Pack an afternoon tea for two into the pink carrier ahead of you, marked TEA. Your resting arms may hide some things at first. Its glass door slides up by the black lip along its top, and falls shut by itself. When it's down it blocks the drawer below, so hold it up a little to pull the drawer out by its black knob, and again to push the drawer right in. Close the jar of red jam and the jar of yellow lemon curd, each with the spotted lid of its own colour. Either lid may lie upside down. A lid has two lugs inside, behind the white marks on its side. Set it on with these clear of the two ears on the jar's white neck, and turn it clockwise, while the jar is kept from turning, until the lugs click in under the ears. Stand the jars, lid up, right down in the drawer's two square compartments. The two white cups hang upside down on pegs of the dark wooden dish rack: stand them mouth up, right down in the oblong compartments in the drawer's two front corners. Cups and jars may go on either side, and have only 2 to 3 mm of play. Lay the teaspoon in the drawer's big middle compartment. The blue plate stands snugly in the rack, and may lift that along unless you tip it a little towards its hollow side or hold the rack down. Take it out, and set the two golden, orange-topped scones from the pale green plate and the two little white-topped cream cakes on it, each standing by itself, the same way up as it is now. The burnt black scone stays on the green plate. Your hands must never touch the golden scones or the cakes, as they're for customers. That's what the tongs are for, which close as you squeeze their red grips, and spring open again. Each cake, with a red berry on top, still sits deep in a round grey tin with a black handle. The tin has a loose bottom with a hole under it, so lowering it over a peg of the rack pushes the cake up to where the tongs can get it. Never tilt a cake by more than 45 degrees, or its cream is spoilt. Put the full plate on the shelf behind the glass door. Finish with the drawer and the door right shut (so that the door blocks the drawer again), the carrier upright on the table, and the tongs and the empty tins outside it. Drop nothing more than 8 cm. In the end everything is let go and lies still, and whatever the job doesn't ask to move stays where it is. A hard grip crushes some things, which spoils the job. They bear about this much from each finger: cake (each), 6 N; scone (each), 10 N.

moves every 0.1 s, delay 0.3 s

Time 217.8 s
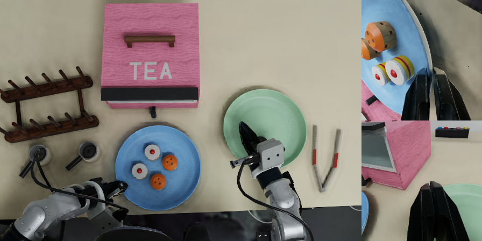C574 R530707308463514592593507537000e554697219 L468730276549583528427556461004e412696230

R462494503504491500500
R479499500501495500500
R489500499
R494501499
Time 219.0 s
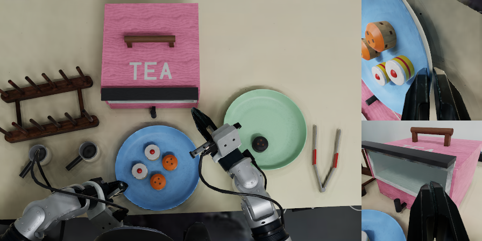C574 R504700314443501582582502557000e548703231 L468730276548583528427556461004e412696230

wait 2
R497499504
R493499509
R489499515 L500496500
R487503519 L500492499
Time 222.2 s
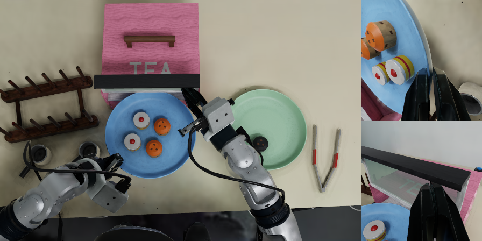C574 R499682320442500581581501558000e548699245 L467711287540584537437555444004e411690245

L501502521502490500497e505496515
L500503519501491501497
L500502517500492501497
L500501517501493501497
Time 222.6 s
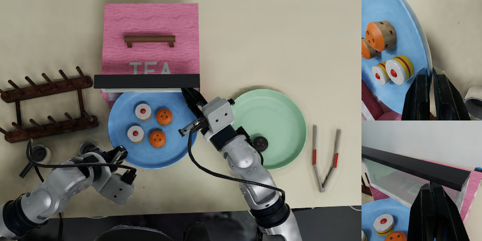C574 R499682320442500581581501558000e548699245 L470711292540582541443557441004e414691248

L498501517501493501497
L498501517501493501497e504494512
L499499518501494502497e504492513
L500500517501494501497
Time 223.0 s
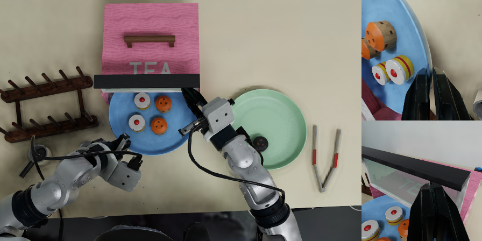C574 R499682320442500581581501558000e548699245 L471712298537582544448557436004e416691253

L501501516500494500497
L501500517500494500497
L500498519502493501497
L499498518502493501497
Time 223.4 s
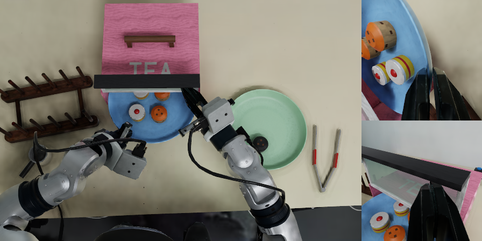C574 R499682320442500581581501558000e548699245 L472712303533582546452557433004e418689257

L499498518502494501497e506492512
L499497519502494501497e506490512
L500500516501495501497
L500504512500496500497
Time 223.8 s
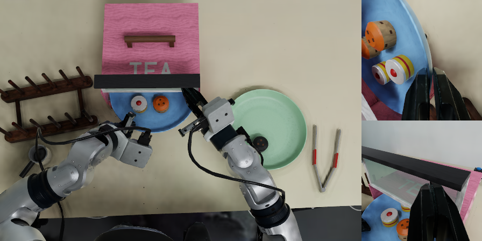C574 R499682320442500582582501558000e548699245 L473713308530583548457556429004e422689260

L499503509
L499502506
L499501503
hold
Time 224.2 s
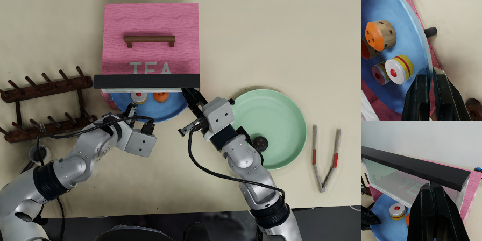C574 R499682320442500582582501558000e548699245 L473714313527582550461557428004e424688263

hold
hold
L499500500500500501514
L499500500500500501513
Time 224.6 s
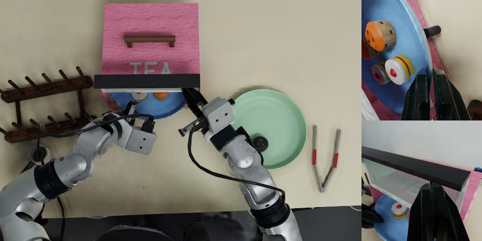C574 R499682320442500582582501558000e548699245 L473714314527582551461558428004e424688263

L499500500499500501509
hold
L499498501
L500498501
hold
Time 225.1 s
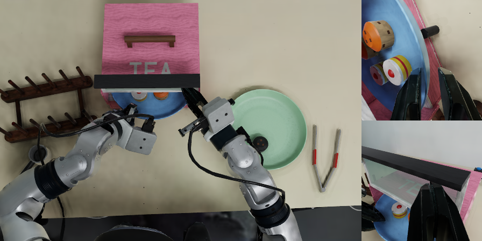C574 R499682320442500582582501558000e548699245 L473714314526582550461557427016e424688263

hold
L501499499503500499500
L503498498506501497500
L506496495512502494500
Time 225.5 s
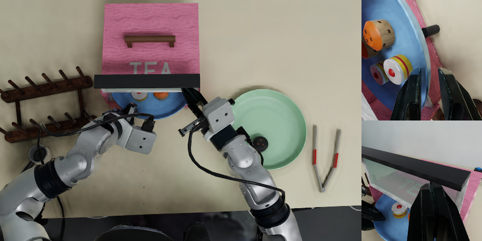C574 R499682320442500582582501558000e548699245 L473714314526582550461557427016e424688263

L508493494516503492500
L511491493519503491500
L512490493520504491500
L513491494521504490500
